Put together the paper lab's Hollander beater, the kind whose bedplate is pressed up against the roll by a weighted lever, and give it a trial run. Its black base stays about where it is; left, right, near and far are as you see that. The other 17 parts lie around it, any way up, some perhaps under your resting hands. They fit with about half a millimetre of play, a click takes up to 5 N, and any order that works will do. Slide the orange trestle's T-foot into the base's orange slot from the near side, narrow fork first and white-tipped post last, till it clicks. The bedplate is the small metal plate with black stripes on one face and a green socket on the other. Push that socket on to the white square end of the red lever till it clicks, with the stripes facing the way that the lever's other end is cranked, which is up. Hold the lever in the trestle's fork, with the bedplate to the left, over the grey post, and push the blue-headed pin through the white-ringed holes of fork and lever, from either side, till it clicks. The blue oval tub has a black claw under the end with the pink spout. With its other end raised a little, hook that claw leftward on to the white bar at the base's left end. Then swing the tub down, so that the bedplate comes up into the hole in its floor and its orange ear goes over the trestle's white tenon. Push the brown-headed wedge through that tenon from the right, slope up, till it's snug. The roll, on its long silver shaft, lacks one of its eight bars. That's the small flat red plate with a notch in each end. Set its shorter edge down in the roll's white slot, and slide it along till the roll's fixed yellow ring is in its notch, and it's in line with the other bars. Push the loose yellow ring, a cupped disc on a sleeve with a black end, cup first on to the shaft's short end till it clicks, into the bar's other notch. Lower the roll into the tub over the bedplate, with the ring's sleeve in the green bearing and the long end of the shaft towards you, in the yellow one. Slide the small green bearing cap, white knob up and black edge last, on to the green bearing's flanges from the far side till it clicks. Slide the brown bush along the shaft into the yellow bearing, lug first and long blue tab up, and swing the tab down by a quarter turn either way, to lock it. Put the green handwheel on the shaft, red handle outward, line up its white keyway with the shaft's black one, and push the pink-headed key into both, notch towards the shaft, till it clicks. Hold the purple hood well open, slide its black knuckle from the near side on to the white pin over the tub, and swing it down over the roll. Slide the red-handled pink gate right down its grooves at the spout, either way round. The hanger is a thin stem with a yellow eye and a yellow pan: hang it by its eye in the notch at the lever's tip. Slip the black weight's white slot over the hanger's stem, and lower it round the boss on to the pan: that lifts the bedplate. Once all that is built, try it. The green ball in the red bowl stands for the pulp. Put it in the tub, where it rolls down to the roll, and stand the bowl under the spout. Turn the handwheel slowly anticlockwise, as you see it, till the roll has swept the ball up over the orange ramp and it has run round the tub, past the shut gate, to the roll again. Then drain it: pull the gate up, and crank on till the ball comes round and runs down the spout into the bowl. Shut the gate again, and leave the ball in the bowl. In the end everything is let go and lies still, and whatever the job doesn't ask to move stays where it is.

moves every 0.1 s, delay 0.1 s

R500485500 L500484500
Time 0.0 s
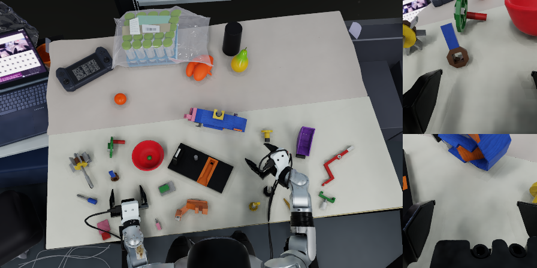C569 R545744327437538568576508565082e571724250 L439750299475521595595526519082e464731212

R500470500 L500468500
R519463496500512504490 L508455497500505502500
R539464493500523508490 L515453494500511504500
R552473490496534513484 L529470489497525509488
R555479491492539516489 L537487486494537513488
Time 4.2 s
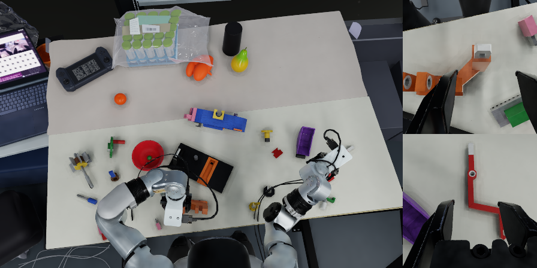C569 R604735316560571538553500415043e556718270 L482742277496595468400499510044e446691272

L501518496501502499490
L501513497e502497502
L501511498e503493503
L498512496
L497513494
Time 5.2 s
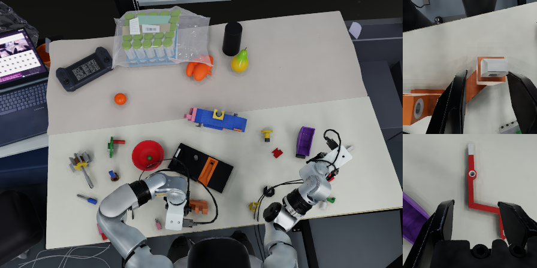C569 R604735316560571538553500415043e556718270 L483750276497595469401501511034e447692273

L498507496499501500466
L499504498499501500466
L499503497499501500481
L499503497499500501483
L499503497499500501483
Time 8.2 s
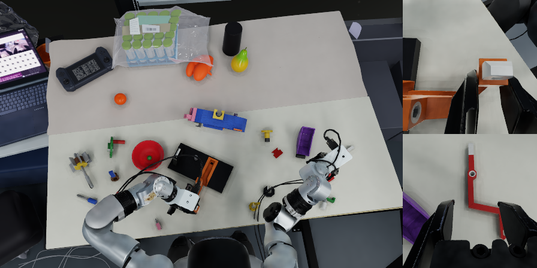C569 R604735316560571538553500415043e556718270 L498745279563572470458499409018e439691265

L501500497
L501500497
L501500498
L501500498
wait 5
L502500501
L505500501501502499490
L504500502
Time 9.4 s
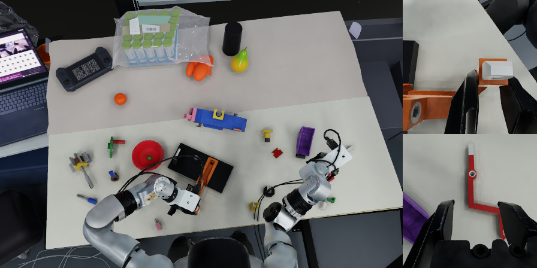C569 R604735316560571538553500415043e556718270 L499745278563571468456499410018e439691265

L501500503
L499500503
L500500502
L500500502
L500500502
L500500502
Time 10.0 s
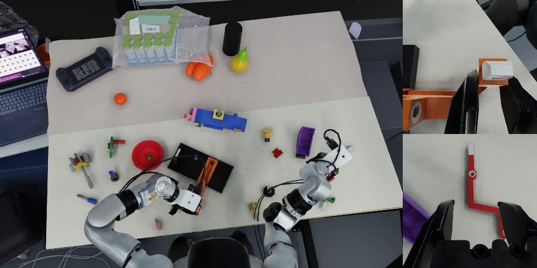C569 R604735316560571538553500415043e556718270 L499745278563571468455500411018e440692266

L500499502
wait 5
L500501501
L501503503
L502504504
L502504504
L502503505
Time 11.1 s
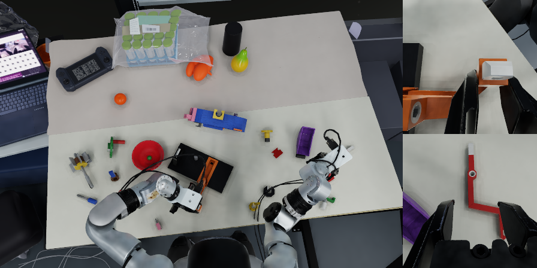C569 R604735316560571538553500415043e556718270 L500746280563571469455500411018e441692267

L503503506
L503502505
L503501506
L503501506
L503500506
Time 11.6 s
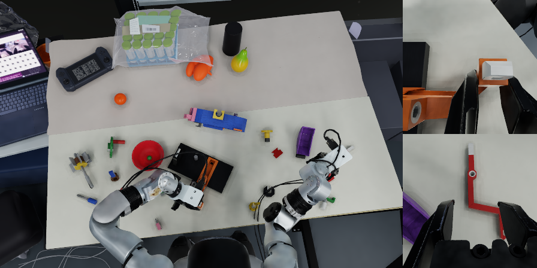C569 R604735316560571538553500415043e556718270 L501747282563571469455500411018e442693269

L503499506
L504500506
L503500505
L503499506
L504499506
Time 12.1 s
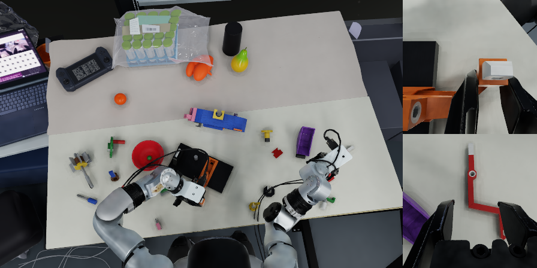C569 R604735316560571538553500415043e556718270 L502747285563572469455500411018e444694270

L504499506
L504500506
L504499507
L504499506
L503499506
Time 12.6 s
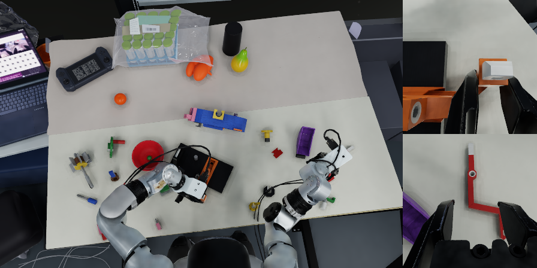C569 R604735316560571538553500415043e556718270 L504747288563572469455500411018e446695272

L504499506
L504499506
L502500503
L501500502
hold
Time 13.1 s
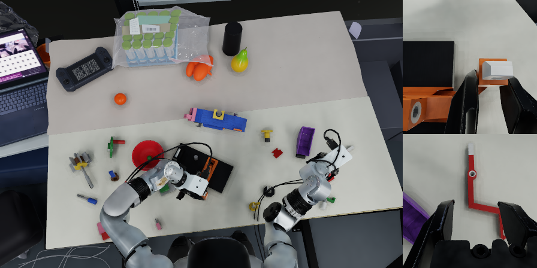C569 R604735316560571538553500415043e556718270 L504747290563571469455500411018e448695273

hold
hold
hold
L501499500500499499514
hold
L502500502
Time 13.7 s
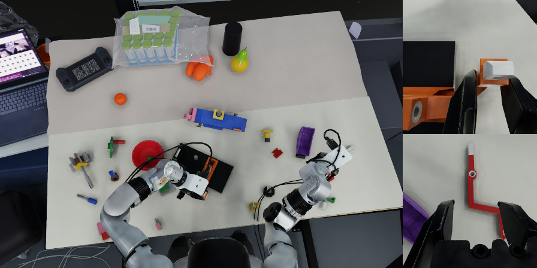C569 R604735316560571538553500415043e556718270 L505746290563571469455501411029e448695273

L502501505500500500491
L503501508500500501491
L503500508500500500495
L503499508
L503498508
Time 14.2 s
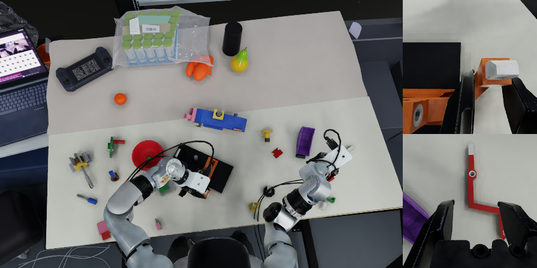C569 R604735316560571538553500415043e556718270 L506747292563571468455500411022e450696274

L503498508
L503498508
L503498508
L504499508
L503499508
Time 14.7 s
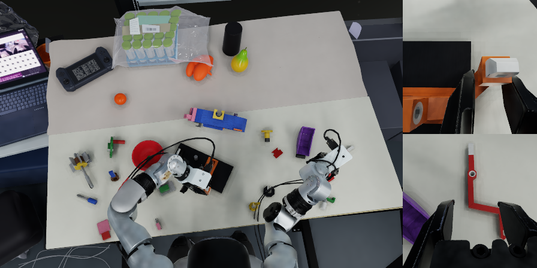C569 R604735316560571538553500415043e556718270 L507747295563571468455500411022e452697276

L503498508
L504497510
L505497510
L504498510
L504498509501500500500
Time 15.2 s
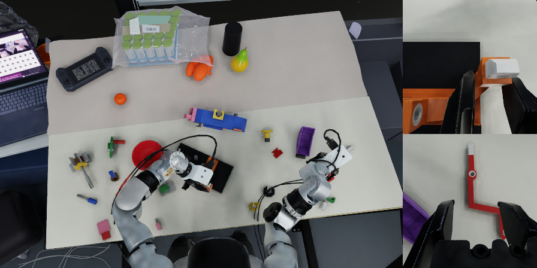C569 R604735316560571538553500415043e556718270 L508747297563571468455500410022e455698277

L503498508
L502498507
L502498505
L501498503
L501498502
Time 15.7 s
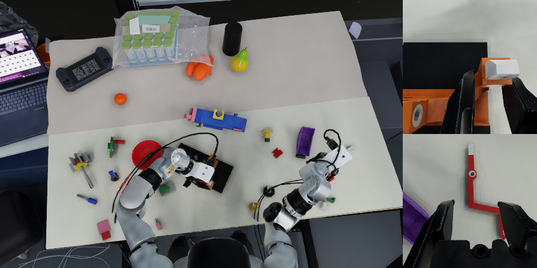C569 R604735316560571538553500415043e556718270 L509747298563571467454499411022e457698278

L500498502
L500499502
L500499502
L500499502
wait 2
L500499502
hold
L500499501501500500508
L500499501501500500508
hold
L499502499
L499502499
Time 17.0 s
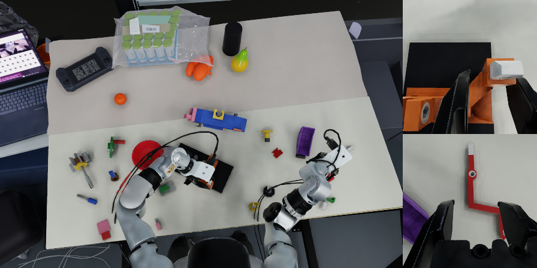C569 R604735316560571538553500415043e555720267 L509746299563571469455501411029e456697278

L499502499
R498510487502501489500 L496494500
R497520474504502478500 L493487502
R497511481505501481495e487534458 L494489501e496494499
R499502485513499484495 L491486499497499499500
R499500492510498492500e497514470 L493490498e494496498
R499500494507499496500e500508480 L497494498e497498499
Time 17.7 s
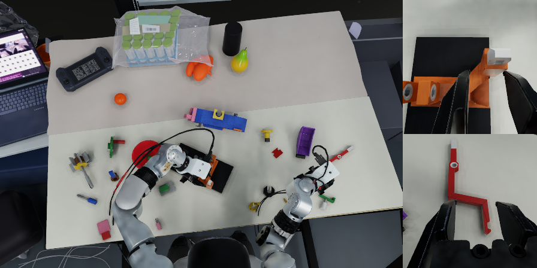C569 R604744306574554540551493414039e552730254 L505742301563572470457500410029e455695277

R500493503504499499500e505501496 L502499497e501500500
Re506501495 L501500497e501500500
R499512485506499496500 L494493498498500499500
R499513485506499496500e498509468 L493493497498500499515e495497498
R498508487505500497500 L475488493493489494515
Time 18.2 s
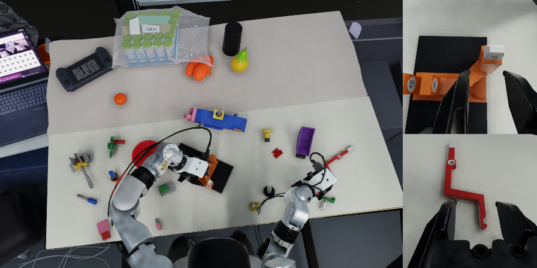C569 R603746303575549545553497415039e552733246 L503740301564571470458499409036e450693274

R499501492505500499500 L459485489489479488508
R500505490 L446481487489467486514
R501502495 L449478485492462485513
R501500498 L448477485499461493515
R501501497 L448478486503462499509
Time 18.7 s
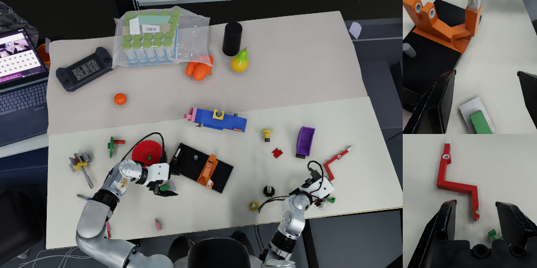C569 R602746302575546548553500416039e551734240 L478733296580559502508492401060e435686256

R502501497 L456481488504470506505
R502501497 L462487489502477510500
R501501497 L473495490499486510500
R501501497 L479499492498491508500
R501500498 L489502495497495504500
